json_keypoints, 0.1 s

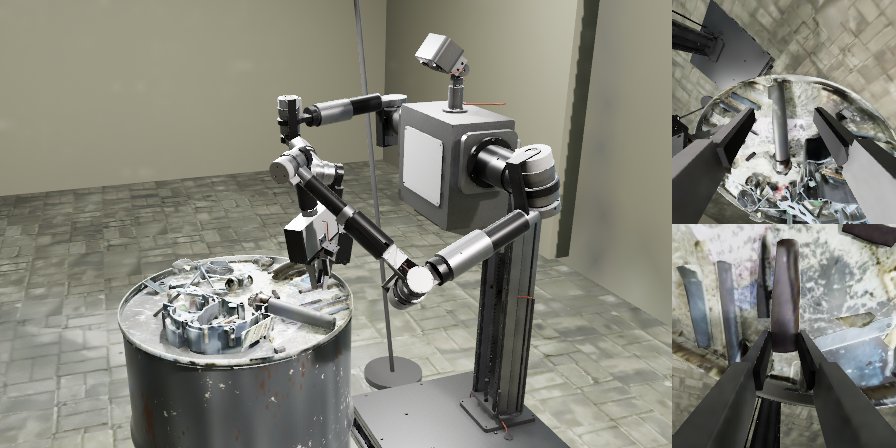R 406 70 42, 17 4 -99, 26 -97 0, 20. L 477 268 153, -16 -6 -99, 73 66 -16, 51. Camera 953 1677 824, -32 -88 -34, -94 34 0
{"right": {"points": [386.4, 65.1, 160.1, 401.2, 89.7, 41.9, 411.5, 51.0, 41.9]}, "left": {"points": [496.1, 275.3, 271.3, 502.7, 291.7, 147.4, 450.8, 244.9, 158.7]}}

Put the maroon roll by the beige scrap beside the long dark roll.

{"right": {"points": [386.7, 65.5, 151.1, 403.8, 80.3, 32.9, 408.8, 60.9, 32.9]}, "left": {"points": [496.0, 275.2, 271.3, 502.3, 291.3, 147.5, 451.0, 245.1, 158.6]}}
